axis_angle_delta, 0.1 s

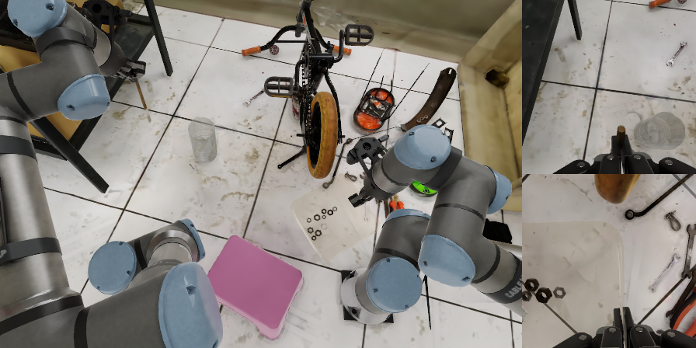R 203 -268 231, 11 3 -99, 55 -84 3, 5. L 419 322 400, 46 -5 -89, -7 -100 3, 5. Camera -137 -13 978, 47 1 -88, 6 -100 2

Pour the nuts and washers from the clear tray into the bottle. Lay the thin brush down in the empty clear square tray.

right position: 0.0 0.0 0.0; gripper: 0.0
left position: -2.0 2.4 1.0; rotation: 0.26 -0.38 0.89 4.0; gripper: 0.0
